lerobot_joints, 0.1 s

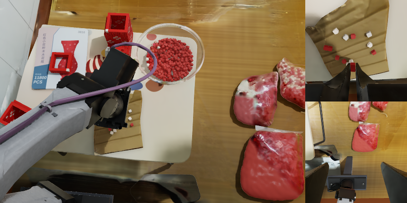R joints -10 85 111 -88 -5 -10, 273 -273 324, 47 0 -88, 1 -100 1, 87. L joints -25 83 44 -38 -5 -20, 215 132 41, 23 -1 -97, -9 -100 -1, 8. Camera 50 -4 737, 30 7 -95, 8 -100 -4
{"right_j1.pos": -10.4, "right_j2.pos": 85.3, "right_j3.pos": 111.2, "right_j4.pos": -88.1, "right_j5.pos": -4.8, "right_j6.pos": -9.9, "right_grip.pos": 100, "left_j1.pos": -25.3, "left_j2.pos": 83.3, "left_j3.pos": 44.1, "left_j4.pos": -38.5, "left_j5.pos": -5.2, "left_j6.pos": -19.6, "left_grip.pos": 9}

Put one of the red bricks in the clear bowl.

{"right_j1.pos": -10.4, "right_j2.pos": 85.3, "right_j3.pos": 111.2, "right_j4.pos": -88.1, "right_j5.pos": -4.8, "right_j6.pos": -9.9, "right_grip.pos": 100, "left_j1.pos": -26.4, "left_j2.pos": 92.8, "left_j3.pos": 65.4, "left_j4.pos": -46.3, "left_j5.pos": -5.1, "left_j6.pos": -19.3, "left_grip.pos": 2}
